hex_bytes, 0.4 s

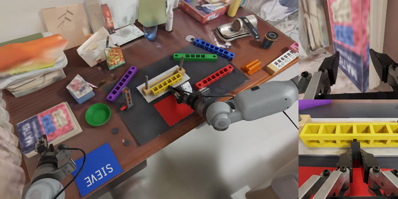R 104 784 533, -49 50 72, 83 -1 56, 14. L -412 736 256, -46 54 71, 28 84 -46, 46. Camera 814, -1 86 52, 100 1 0

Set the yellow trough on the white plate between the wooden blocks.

853803897800800800FFF8008008008008008008B5
